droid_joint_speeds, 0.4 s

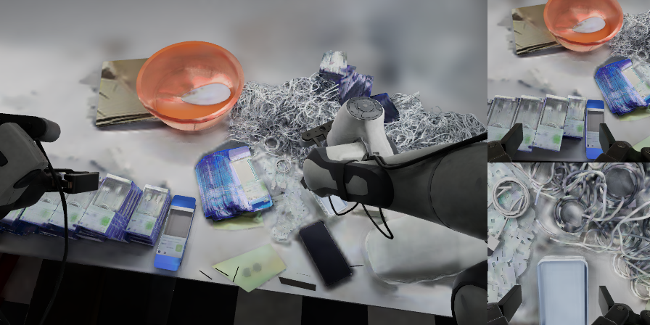R joints 12 24 3 -123 -3 146 -16, 550 -153 56, 0 0 -100, 55 -84 0, 88. L joints 4 -65 6 -163 1 126 7, 351 360 390, 49 -2 -87, 0 -100 2, 88. Camera 152 30 898, 46 6 -89, 12 -99 0

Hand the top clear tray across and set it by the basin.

[0.01, 0.01, -0.01, 0.01, 0.01, 0.00, 0.00, 0.01, 0.00, 0.00, 0.00, 0.00, 0.00, 0.00, 0.00, 0.00]
